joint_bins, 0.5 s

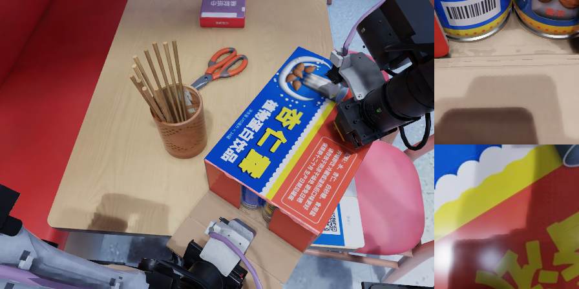R joints 30 77 61 -54 0 1, 256 -167 151, 30 16 -94, 48 -88 0, 0. L joints -98 98 28 9 -48 -53, 85 12 18, 70 -41 -58, -52 -86 -1, 0. Camera -39 6 581, 50 8 -86, 8 -100 -5

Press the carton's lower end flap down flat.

128 128 128 128 128 128 0 128 128 128 128 128 128 0
